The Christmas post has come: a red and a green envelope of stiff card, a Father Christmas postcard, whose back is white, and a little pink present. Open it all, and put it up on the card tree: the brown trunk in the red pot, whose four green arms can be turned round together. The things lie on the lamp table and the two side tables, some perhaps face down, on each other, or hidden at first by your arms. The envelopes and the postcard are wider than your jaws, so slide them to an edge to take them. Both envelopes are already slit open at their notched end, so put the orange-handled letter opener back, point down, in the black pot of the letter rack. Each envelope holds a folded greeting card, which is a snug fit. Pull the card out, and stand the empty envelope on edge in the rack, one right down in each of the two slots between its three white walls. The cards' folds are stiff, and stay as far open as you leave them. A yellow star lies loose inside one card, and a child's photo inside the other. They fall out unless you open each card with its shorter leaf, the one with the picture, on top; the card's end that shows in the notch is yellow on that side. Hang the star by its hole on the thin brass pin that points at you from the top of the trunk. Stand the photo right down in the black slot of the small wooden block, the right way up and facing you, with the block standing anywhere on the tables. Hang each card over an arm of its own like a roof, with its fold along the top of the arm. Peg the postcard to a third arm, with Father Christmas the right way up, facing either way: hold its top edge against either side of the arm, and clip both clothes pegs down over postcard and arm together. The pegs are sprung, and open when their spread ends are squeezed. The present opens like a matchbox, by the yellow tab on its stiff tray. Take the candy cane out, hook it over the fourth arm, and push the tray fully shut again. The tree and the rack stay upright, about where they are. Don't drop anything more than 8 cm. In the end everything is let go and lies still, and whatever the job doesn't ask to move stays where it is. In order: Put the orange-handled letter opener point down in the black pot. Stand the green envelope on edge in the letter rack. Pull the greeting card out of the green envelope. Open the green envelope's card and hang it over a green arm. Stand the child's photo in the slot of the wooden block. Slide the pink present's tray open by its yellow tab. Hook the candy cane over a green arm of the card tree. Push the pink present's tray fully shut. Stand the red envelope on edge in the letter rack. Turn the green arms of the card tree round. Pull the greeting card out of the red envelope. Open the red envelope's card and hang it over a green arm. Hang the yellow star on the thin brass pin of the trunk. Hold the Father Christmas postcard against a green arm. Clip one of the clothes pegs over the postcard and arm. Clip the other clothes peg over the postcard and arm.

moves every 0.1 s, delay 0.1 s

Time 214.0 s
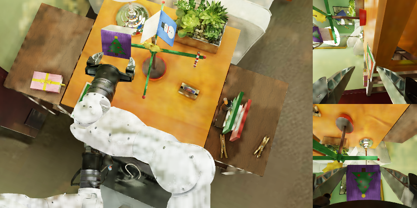C577 R467759353517553583402500520095e514682257 L436825301501511599500599489060e392753227

hold
hold
hold
R499511499496500501490 L499506509500500500476
R498522498493500502490 L498514517500500499476
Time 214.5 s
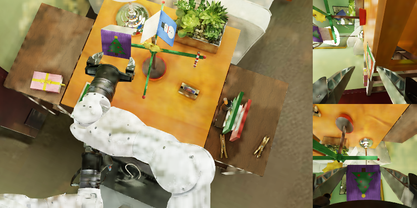C577 R467762353516556581402500520095e514684257 L436827303501511599500599489045e393753228

R497531500491500502490 L498512522501500500486
R496535503491500502490 L499507521e511504500
R496534504491501502490e493527500 L500503519e507502497
R497529503492501502490e494525499 L495503515
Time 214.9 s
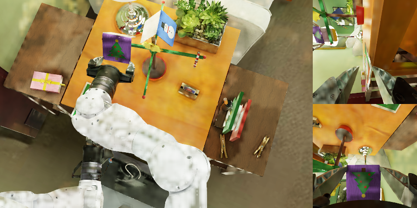C577 R466774353515565574402501519095e512689257 L437830310501510599500599490037e396754229

R497524502494501502490 L497502513
R498512501497500501490 L500500508
R498511500498500501490 L500499504
R498512501498500501490
